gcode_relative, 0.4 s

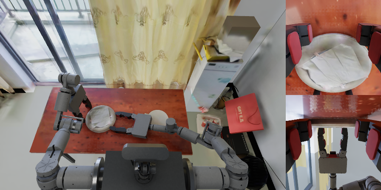R 469 214 23, 24 94 -23, -97 25 1, 106. L 533 453 24, -1 -7 -100, 96 -29 1, 106. Camera -126 23 1295, 56 -2 -83, 0 -100 2

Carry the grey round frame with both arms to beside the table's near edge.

T1 G91 G1 X1.1 Y2.7 Z0.6
T2 G91 G1 X0.1 Y0.6 Z0.2 A0.0 B0.0 C0.1 S106.0
